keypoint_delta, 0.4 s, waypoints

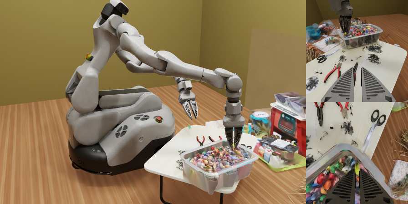R 402 781 1499, 8 100 -1, 99 -8 -8, 11. L 237 752 1807, 22 60 -77, -97 4 -24, 20. Base. Head -54 47. Camera 895, 0 34 94, 100 0 0

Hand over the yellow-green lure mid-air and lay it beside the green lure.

R498459518514499503499499505 L500500500496500499504500501 B500500500 E500500
